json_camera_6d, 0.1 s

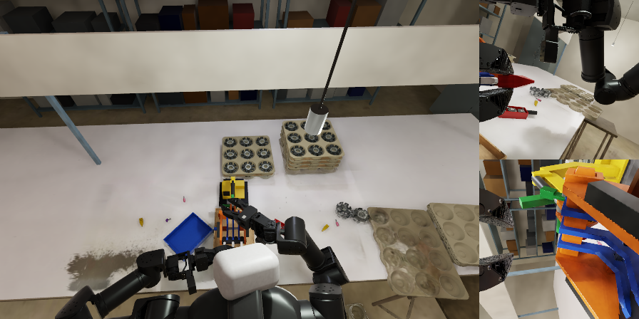R -62 195 1034, -71 -30 64, -69 49 -53, 37. L -28 396 999, 96 -14 24, 1 89 46, 17. Camera 1258, 0 -64 -77
{"right": {"position": [-0.062, 0.195, 1.034], "rotation": [0.160, 0.818, 0.552, -0.690, 0.493, -0.530], "gripper": 0.037}, "left": {"position": [-0.028, 0.396, 0.999], "rotation": [0.280, 0.435, -0.856, 0.010, 0.890, 0.456], "gripper": 0.017}}

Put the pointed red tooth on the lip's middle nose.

{"right": {"position": [-0.061, 0.195, 1.034], "rotation": [0.159, 0.818, 0.552, -0.691, 0.492, -0.530], "gripper": 0.037}, "left": {"position": [-0.028, 0.394, 1.002], "rotation": [0.279, 0.436, -0.856, 0.011, 0.890, 0.457], "gripper": 0.000}}
